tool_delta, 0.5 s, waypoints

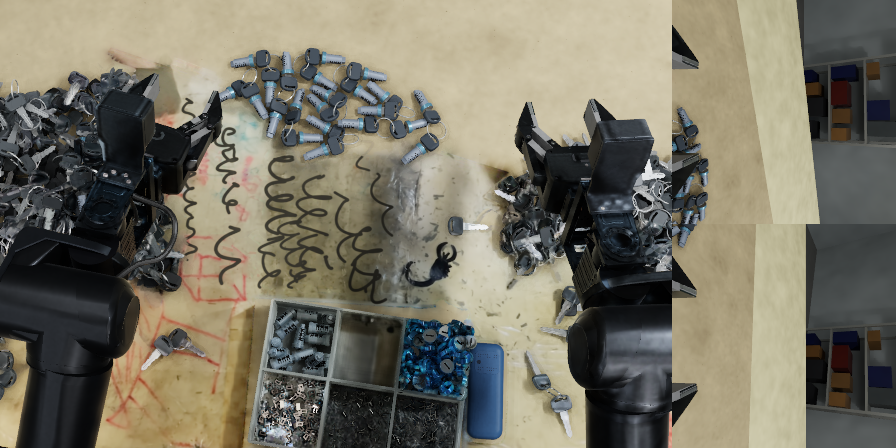R 250 885 372, -7 37 93, 100 4 6, 65. L -173 892 398, 26 37 89, 96 3 -29, 65. Camera 1073, 0 96 27, 100 0 0

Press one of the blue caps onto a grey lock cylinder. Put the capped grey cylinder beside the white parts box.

R471471460497477502457 L473531464488481517451
